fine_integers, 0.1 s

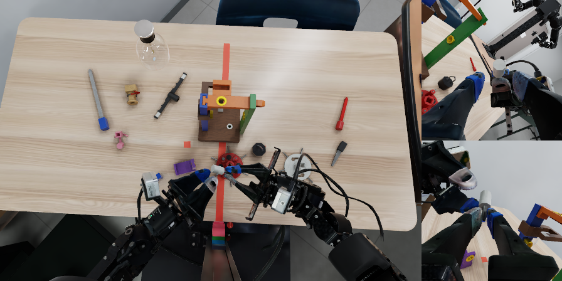R 200 -15 200, 22 94 26, 90 -30 32, 5. L 191 21 209, 72 -69 7, -46 -40 79, 34. Camera 143 19 762, 22 1 -98, 6 -100 0
20035,-1492,20033,-10366,-11483,-17779,520,19120,2130,20876,16109,1222,11536,3421

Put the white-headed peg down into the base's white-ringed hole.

20032,-1479,20020,-10365,-11487,-17781,0,19657,1545,20986,16111,988,11498,3470
